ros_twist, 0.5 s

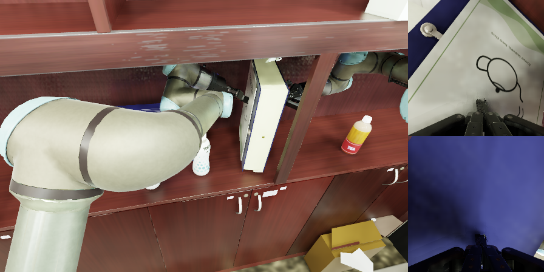R 694 -167 275, -14 98 -11, -81 -17 -56, 0. L 716 -46 277, -2 -87 -50, 90 20 -38, 1. Camera 49 247 688, 75 -15 -64, -19 -98 1

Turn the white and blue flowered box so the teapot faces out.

right_twist: {linear: {x: 0.063, y: -0.075, z: 0.000}, angular: {x: -0.03, y: -0.01, z: 0.02}}
right_gripper: {position: 0.000}
left_twist: {linear: {x: 0.002, y: -0.079, z: 0.001}, angular: {x: 0.01, y: 0.01, z: 0.12}}
left_gripper: {position: 0.000}
